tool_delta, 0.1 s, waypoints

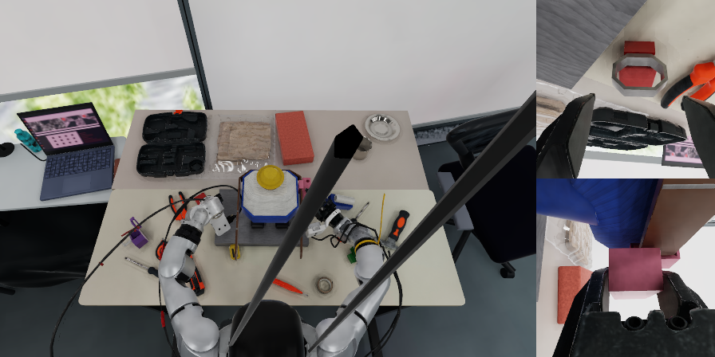R 121 845 422, -68 0 73, 0 -100 0, 32. L -195 910 413, -27 87 42, -83 2 -56, 58. Camera 981, 0 87 49, 100 0 0

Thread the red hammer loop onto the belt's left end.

R500501500501499500468 L500503535500499501501
